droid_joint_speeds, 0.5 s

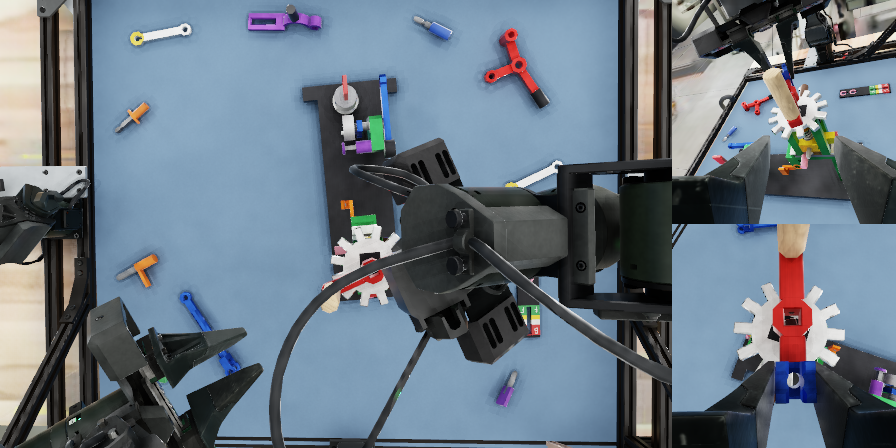R joints 1 98 102 -66 -11 -20, -39 -56 265, -19 46 -87, 91 41 2, 20. L joints -41 87 82 -45 -57 -20, -123 101 317, 41 -82 -41, -89 -26 -38, 38. Camera 4 2 697, -2 3 -100, 0 -100 -3

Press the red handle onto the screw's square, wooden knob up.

[0.00, -0.02, -0.10, 0.08, 0.00, 0.01, 1.00, 0.00, 0.00, 0.00, 0.00, 0.00, 0.00, 0.51]
